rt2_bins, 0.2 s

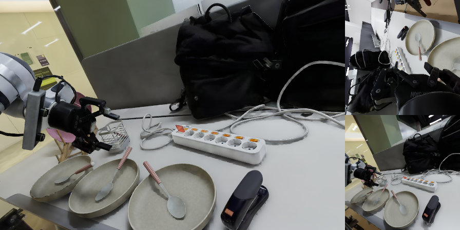R 399 52 172, 23 -80 -56, -33 47 -82, 88. Camera 104 -325 356, 78 49 -38, 41 -87 -29

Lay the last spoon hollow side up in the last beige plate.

0 128 127 126 126 128 128 0
